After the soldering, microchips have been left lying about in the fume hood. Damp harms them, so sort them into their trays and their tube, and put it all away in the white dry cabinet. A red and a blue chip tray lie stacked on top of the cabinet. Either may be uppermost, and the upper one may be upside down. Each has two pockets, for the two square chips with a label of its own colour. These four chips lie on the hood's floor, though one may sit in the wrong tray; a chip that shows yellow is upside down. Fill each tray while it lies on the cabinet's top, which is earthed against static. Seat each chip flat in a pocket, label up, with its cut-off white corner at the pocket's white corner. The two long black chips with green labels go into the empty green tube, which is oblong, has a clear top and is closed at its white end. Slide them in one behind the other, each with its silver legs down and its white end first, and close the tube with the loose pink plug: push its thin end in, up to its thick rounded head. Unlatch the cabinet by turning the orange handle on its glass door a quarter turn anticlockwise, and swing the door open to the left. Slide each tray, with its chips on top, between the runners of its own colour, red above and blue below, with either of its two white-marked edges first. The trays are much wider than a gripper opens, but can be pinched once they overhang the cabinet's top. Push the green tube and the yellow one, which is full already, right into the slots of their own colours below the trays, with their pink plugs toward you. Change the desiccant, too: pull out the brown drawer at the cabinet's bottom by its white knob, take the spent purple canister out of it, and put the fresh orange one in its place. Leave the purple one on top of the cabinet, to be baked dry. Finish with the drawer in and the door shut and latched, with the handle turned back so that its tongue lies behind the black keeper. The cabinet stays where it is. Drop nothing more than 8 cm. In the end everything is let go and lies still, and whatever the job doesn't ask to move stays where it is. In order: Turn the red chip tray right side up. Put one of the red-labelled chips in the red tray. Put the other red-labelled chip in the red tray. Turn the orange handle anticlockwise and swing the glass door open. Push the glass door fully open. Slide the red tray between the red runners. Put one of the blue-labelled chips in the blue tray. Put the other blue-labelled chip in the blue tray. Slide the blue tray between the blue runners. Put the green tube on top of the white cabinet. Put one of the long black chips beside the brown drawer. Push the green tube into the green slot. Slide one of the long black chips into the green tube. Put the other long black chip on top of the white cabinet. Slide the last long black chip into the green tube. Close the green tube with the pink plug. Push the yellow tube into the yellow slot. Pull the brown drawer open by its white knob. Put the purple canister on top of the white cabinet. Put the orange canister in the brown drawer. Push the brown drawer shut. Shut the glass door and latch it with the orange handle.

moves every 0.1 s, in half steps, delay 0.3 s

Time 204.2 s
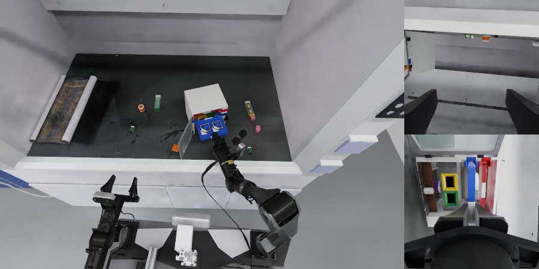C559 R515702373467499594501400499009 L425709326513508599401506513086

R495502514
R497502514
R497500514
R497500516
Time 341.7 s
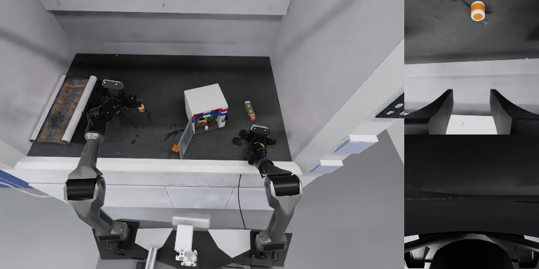C559 R573728396521537590403500522037 L423683410515553583402500518046

R500498500500500502478
R500498500500500500480
R500498500500500500480
R500498500500500500480
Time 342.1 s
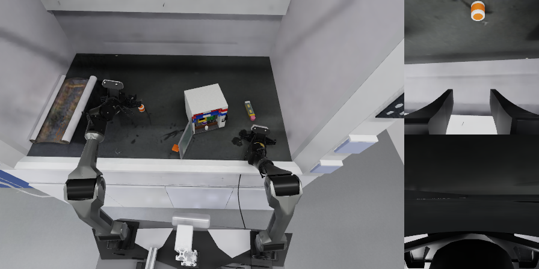C559 R572728396521537590403500523021 L423683410515553583402500518046

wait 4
R500492500
R502484502
R490470499500496500490
R480458495500494502490
R453456489498488504490
R431462483496482504490
R431474483496480504490
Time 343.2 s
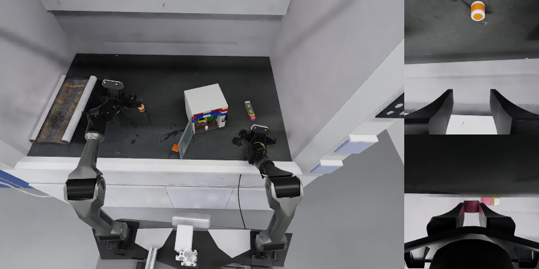C559 R571725395519538591402500521021 L423683410515553583402500518046

R426484477496478502490
R424494471494476502490
R420496467494476502490
R416496470496476502490
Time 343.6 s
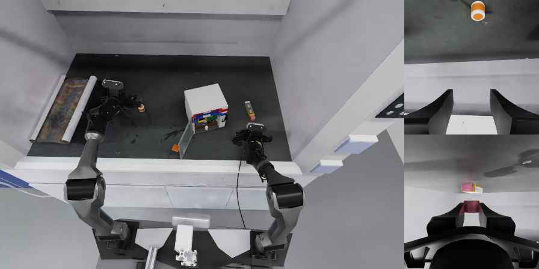C559 R561719392509538592401498511021 L423683410515553583402500518046

R412498472498476500490
R414500476498476500490
R415500482498476500490
R413498486500476500490
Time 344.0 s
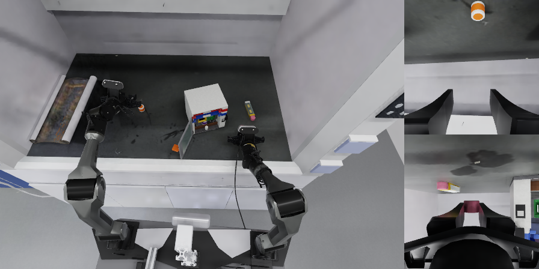C559 R547717387496539592400498497021 L423683410515553583402500518046

R415496488500478500490
R416490496502480500490
R422486503504482500490
R432486509504484500490
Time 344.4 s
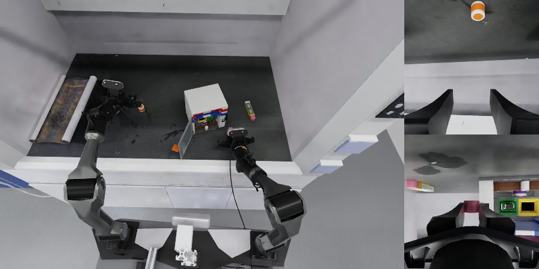C559 R533716384484540590401499483021 L423683410515553583402500518046

R453496509502488498490
R465504516500492498490
R474508524
R478508528
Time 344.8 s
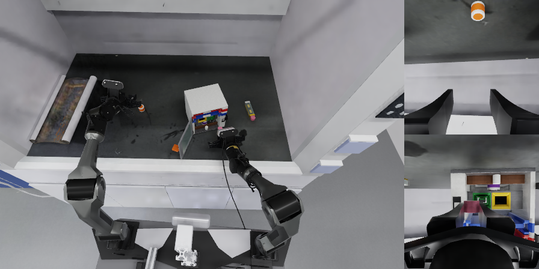C559 R523713384475537590404499474021 L423683410515553583402500518046

R480508525
R484508523
R489508517
R491508517
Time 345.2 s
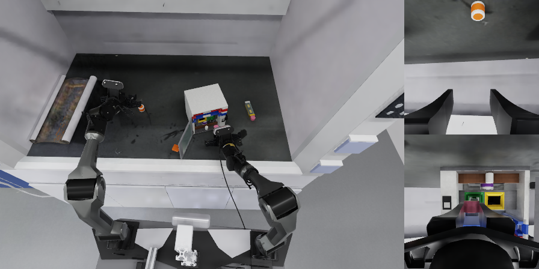C559 R519713387474537589404500472021 L423683410515553583402500518046

R491506519
R492506523
R493506518
R497506512
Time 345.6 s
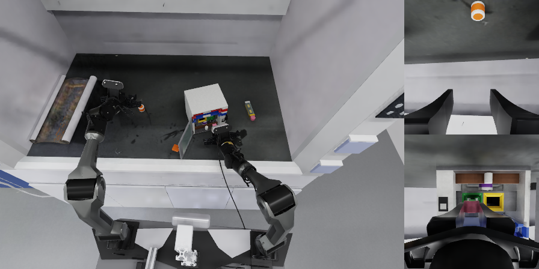C559 R518713389474537589404500472021 L423683410515553583402500518046

R499506508
R499504508
R499504508
R499504508
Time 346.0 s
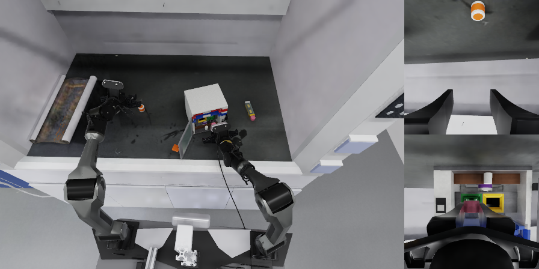C559 R517714390473537589404500471021 L423683410515553583402500518046

R500504506
hold
hold
hold
hold
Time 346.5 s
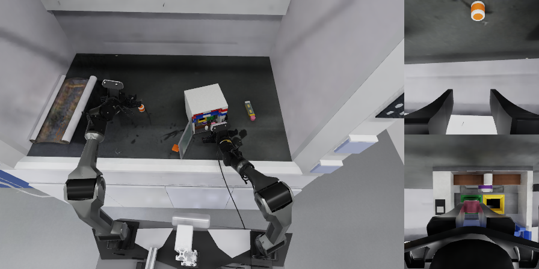C559 R517714391474537589404500472021 L423683410515553583402500518046

R500498504502498500490
R499498508
R497498510
R495498510
R496498506
R498498504
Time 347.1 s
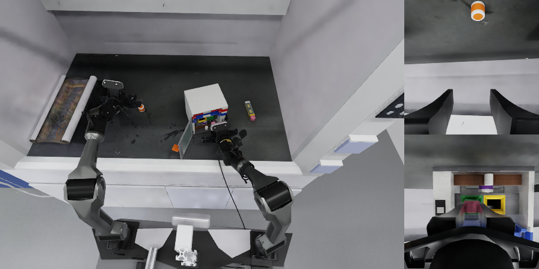C559 R517714392473537589404500471021 L423683410515553583402500518046

hold
hold
hold
hold
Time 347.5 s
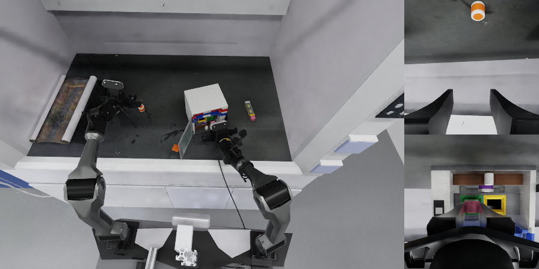C559 R516715393473537589404500471021 L423683410515553583402500518046

R498498502
R498498504
R497498510
R497498514
R497500512
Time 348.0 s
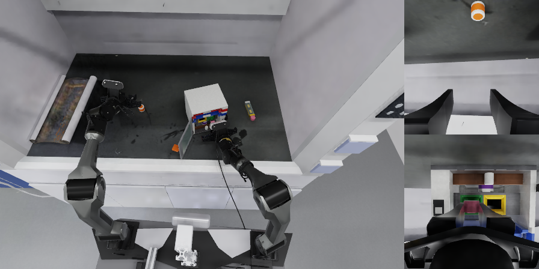C559 R516714393473537589404500471021 L423683410515553583402500518046

R497500512
R497498514
R497498512
R497496512
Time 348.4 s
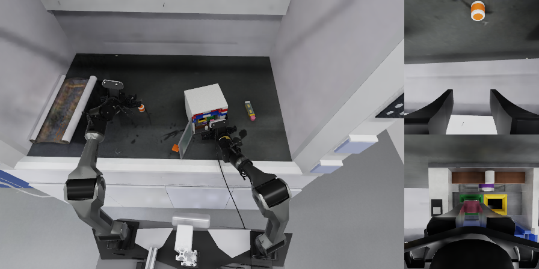C559 R515714395473537589404500471021 L423683410515553583402500518046

R497496514
R499496510
R499496508
R499496508
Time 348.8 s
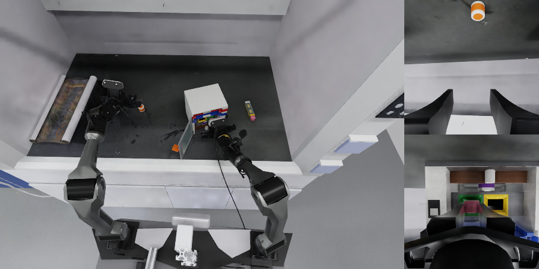C559 R515714398472537589404500470021 L423683410515553583402500518046

R499494510
R499494510
R499494510
R499494508
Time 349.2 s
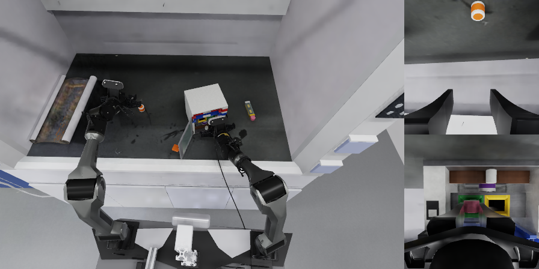C559 R514715399472537589404500470021 L423683410515553583402500518046

R499494508
R500500500
R500500500500500500490
R500498500
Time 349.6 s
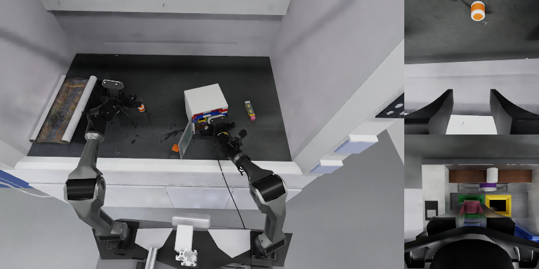C559 R514714400472538588404499471021 L423683410515553583402500518046

R502498498
hold
R502500498500500500514
R500500498500500500508
R502500498500500500505
R502498498
R502498498
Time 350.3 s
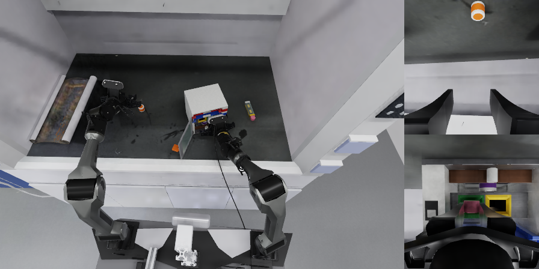C559 R514714400472538588404499470030 L423683410515553583402500518046

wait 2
R503500488
R505500480
R513500459
R518494445
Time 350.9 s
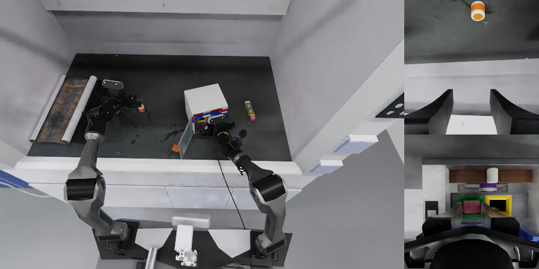C559 R514715400473538588404499470028 L423683410515553583402500518046

R538496441500500498500
R552500444498500496500
R544502465
R555502482498502498500
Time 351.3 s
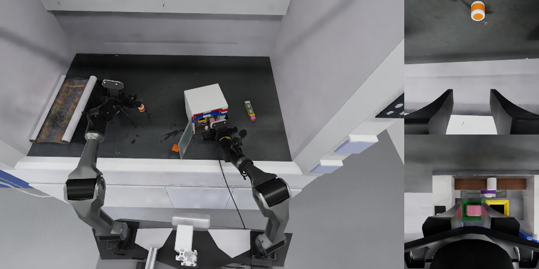C559 R518716392473540587404500471028 L423683410515553583402500518046

R568502493498504498500
R568502497496504498500
R569500507498504496509
R571496517500506496509
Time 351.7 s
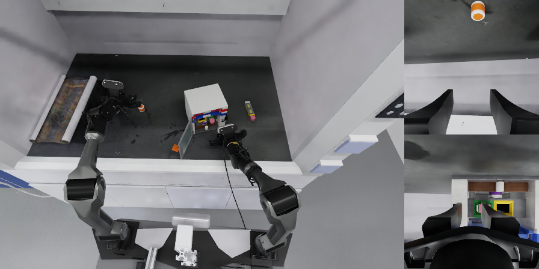C559 R528716388475541587404501472028 L423683410515553583402500518046

R572494521502506498505
R570488529504508500500
R571480537506508500500
R567478544508506499500
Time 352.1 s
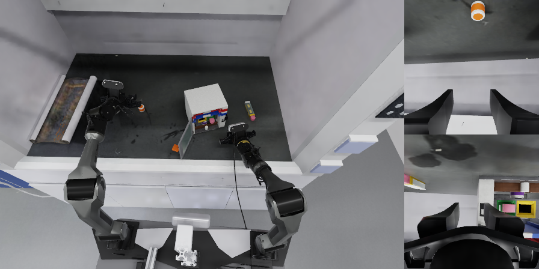C559 R540716390479543588403503475036 L423683410515553583402500518046

R567488550506504502500
R566496554504504502500
R560498552
R550500551502502506500
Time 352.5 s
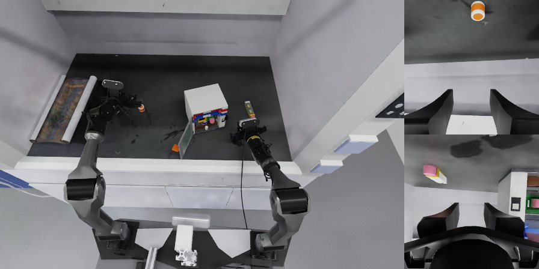C559 R553712396483539590402506479037 L423683410515553583402500518046

R539502547503502508500
R531504544503502508500
R525504538501504508500
R520500531500504506500
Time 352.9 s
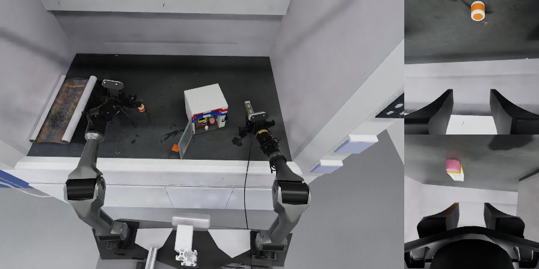C559 R562712404484538591402506480037 L423683410515553583402500518046

R518500523500504506500
R515500521500504506500
R513500519500504506500
R513498519500504506500
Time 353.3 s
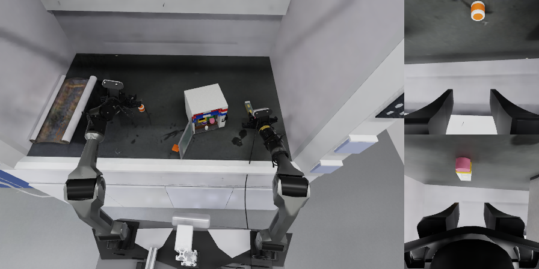C559 R565712409483537591402504481037 L423683410515553583402500518046

R513498519500504506500
R513498521501504508500
R511498515500504506500
R509496509500504506500
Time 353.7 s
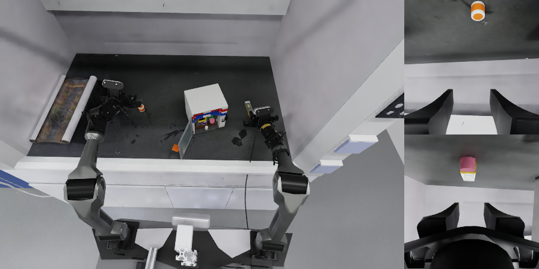C559 R567713411483537591402503481037 L423683410515553583402500518046

R506496506500504504500
R506494506502506504500
R506494506502506504500
R506496506500506504500
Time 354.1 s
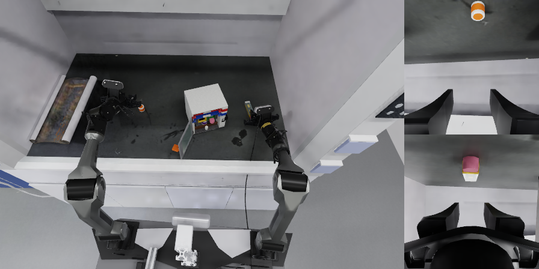C559 R567713413482537591402502480037 L423683410515553583402500518046

R504498504
hold
hold
hold
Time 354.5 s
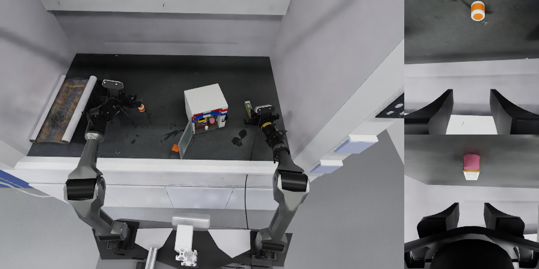C559 R568712413483536592402502481037 L423683410515553583402500518046

hold
hold
hold
hold
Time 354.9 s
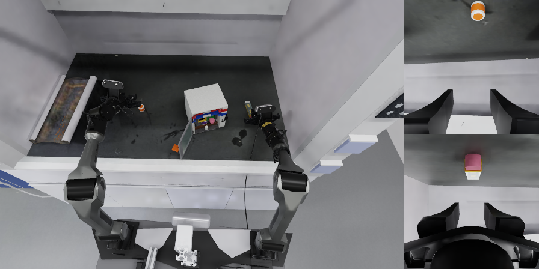C559 R568712413484536592401501483037 L423683410515553583402500518046

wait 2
R498508502
R496516504
R496534504500498500500
R496544502
R496534500
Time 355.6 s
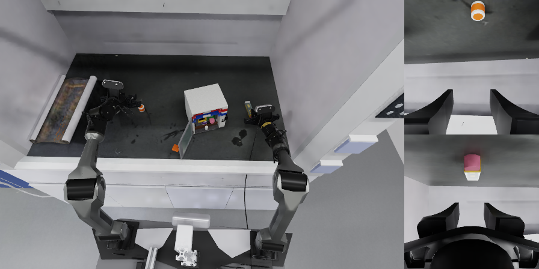C559 R568714414485536592401499484037 L423683410515553583402500518046

R496534498
R496532496
R496532496
R496524496
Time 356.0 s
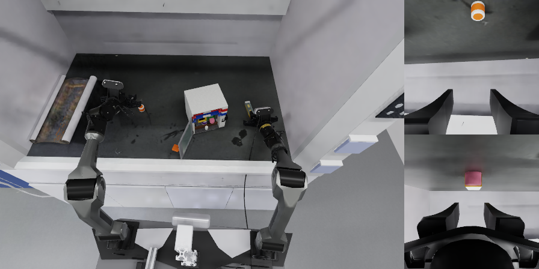C559 R568719415485537592401499484037 L423683410515553583402500518046

R496520496
R496516496
R496516496
R496516496
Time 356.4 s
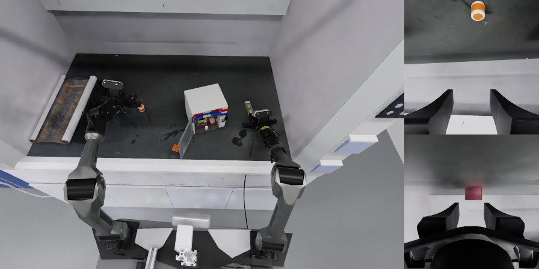C559 R568724415485538591401499484037 L423683410515553583402500518046

R496514494
R496510494
R496504496
R496500496
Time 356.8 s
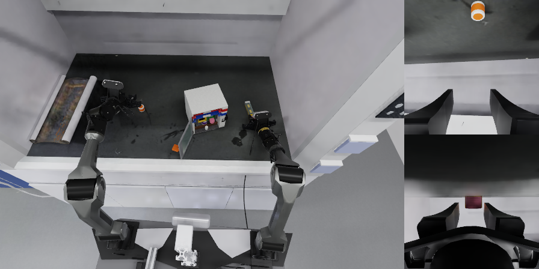C559 R568727415485538591401499484037 L423683410515553583402500518046

R496498496
R496496496
R496496496
R498496496
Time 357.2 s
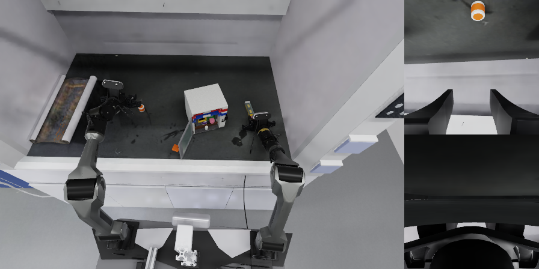C559 R568728414485538591401499484037 L423683410515553583402500518046

hold
hold
hold
hold
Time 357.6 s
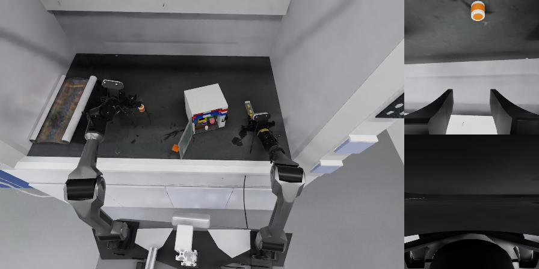C559 R568728414483537591402499482037 L423683410515553583402500518046

hold
hold
R500498500498500500463
R500498500498500500463
R500498500498500500479
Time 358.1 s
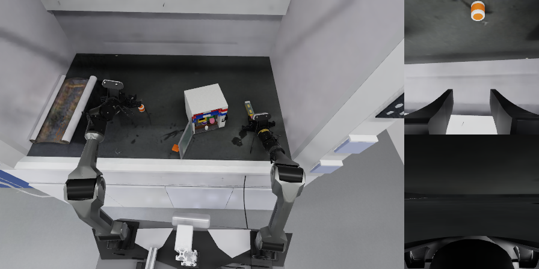C559 R568728414483537591402499482037 L423683410515553583402500518046

R500498500500500500479
R500498500500500500479
hold
hold
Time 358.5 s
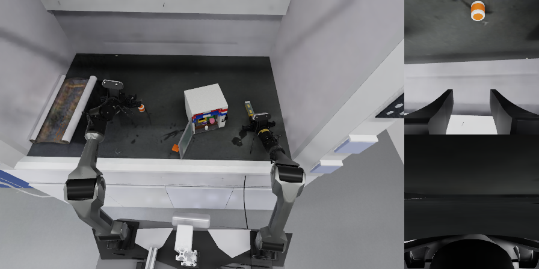C559 R568728414483537591402499482022 L423683410515553583402500518046

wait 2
R500490502
R502482502
R493464490
R485448481502502502490
R471444460506504504490
R456450443508502505490
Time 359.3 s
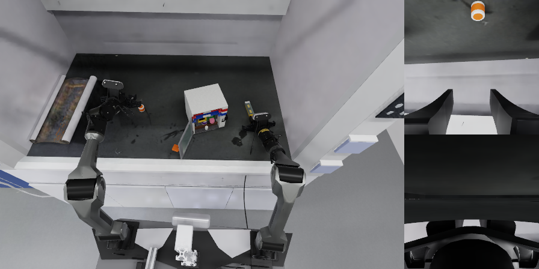C559 R568728413483539591402499482022 L423683410515553583402500518046

R456462439506502506490
R456472437506504506490
R457476433506504506490
R459480427506506506490
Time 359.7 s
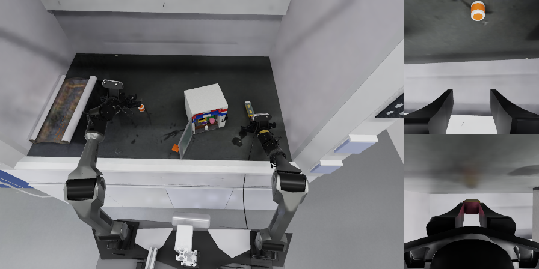C559 R563720405485538591401498485022 L423683410515553583402500518046

R461480426506504506490
R461480426506504506490
R461482426508502505490
R473488454508502503490
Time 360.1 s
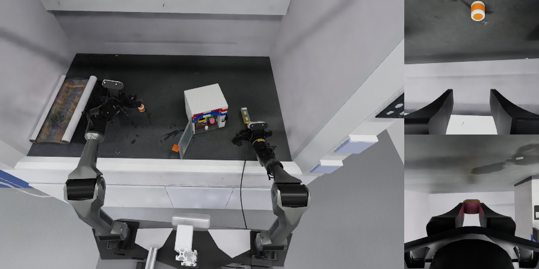C559 R557718392487538592401495488022 L423683410515553583402500518046

R473488456508500501490
R468488448506500502490
R459486435506498502490
R473492458506498500490
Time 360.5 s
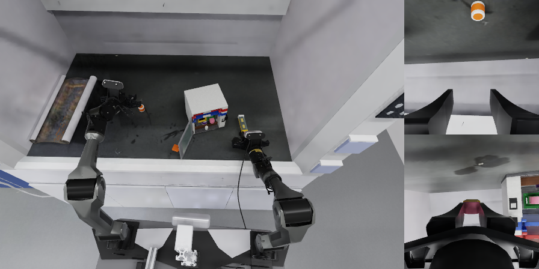C559 R552715381488537592401492490022 L423683410515553583402500518046

R467494462506496498490
R459492457506494498490
R448490447506494498490
R435492456506490496490
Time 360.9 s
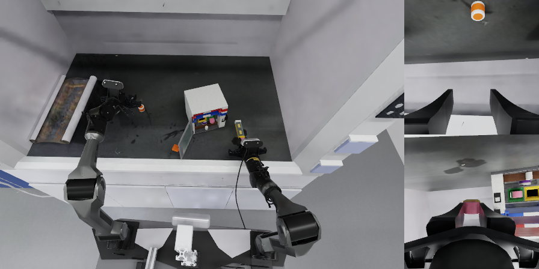C559 R547712371486535593401490489022 L423683410515553583402500518046

R428496469504488494490
R428500479503488492490
R423508493501488488490
R420516507501488484490
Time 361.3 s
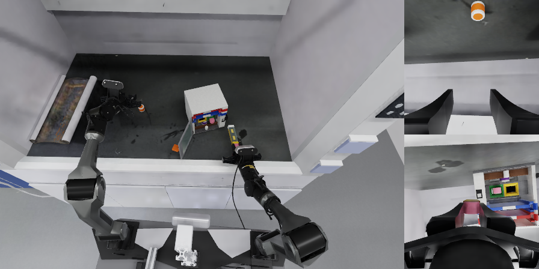C559 R536710362480534592402488483022 L423683410515553583402500518046

R417518518501488482490
R422528531499490482490
R430532539499494482490
R443532542499494484490
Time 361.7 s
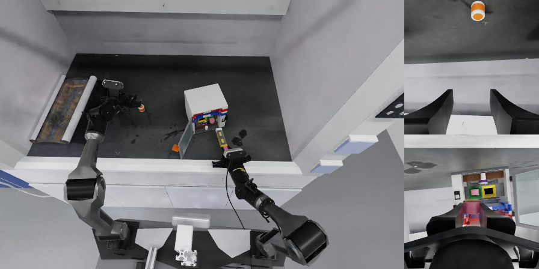C559 R524709359474535590403491476022 L423683410515553583402500518046

R461526543501496486490
R473520544503498488490
R481518539503498490490
R484516537503498490490
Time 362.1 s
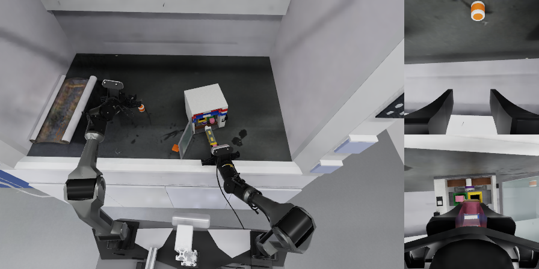C559 R515712364473537589404495473022 L423683410515553583402500518046

R488514533503498490490
R490512527503496490490
R490512525503496490490
R488514525503496490490
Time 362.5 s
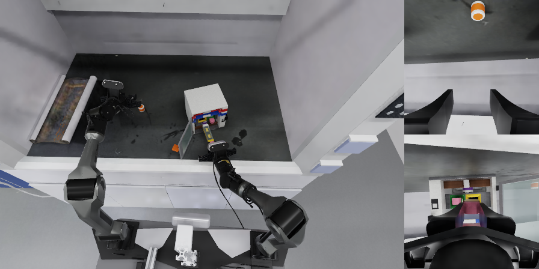C559 R513713368474538589404495474022 L423683410515553583402500518046

R486516527501496490490
R488516523501496492490
R491514517501494492490
R493514513501494492490
